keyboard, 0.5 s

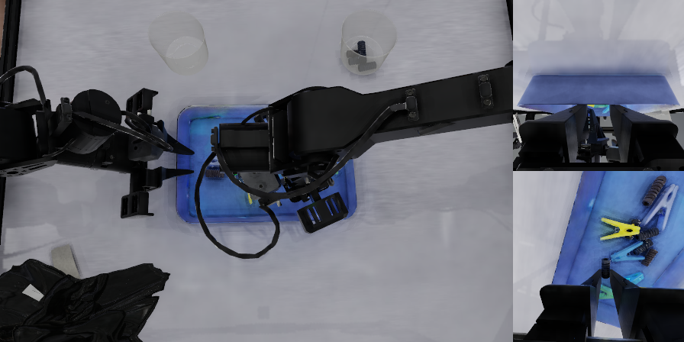R 60 671 137, -1 100 0, -41 -1 91, 12. L -107 667 157, 78 63 1, -1 0 100, 25. Camera 707, 0 98 21, 100 0 0

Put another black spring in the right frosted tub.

R> d17 r37 w30 e2 x12 L> x1
